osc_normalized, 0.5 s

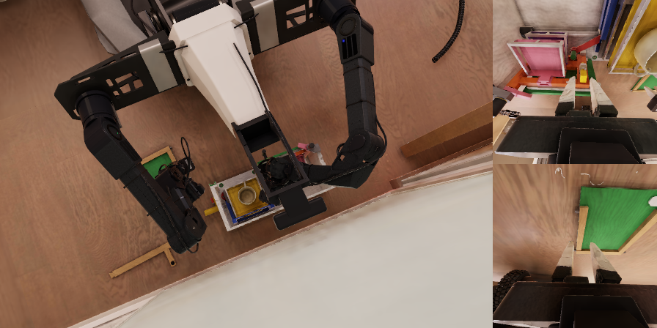R 57 -241 66, -25 -2 -97, 7 -100 0, 27. L 197 36 163, -14 1 -99, -6 -100 -1, 22. Camera 328 -115 1494, -13 6 -99, 42 91 0

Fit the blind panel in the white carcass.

[0.000, 0.000, 0.000, 0.000, 0.000, 0.000, 0.45, 0.012, -0.001, 0.084, -0.001, 0.000, -0.002, 0.57]
